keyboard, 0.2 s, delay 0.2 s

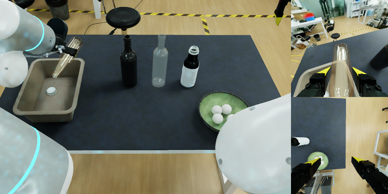R 500 457 736, 0 100 0, 100 0 0, 81. L -292 597 745, 12 75 66, 96 8 -27, 51. Camera 789, 1 75 66, 100 -1 0

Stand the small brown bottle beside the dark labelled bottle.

L> d51 r31 s4 i4 e9 j8 x41
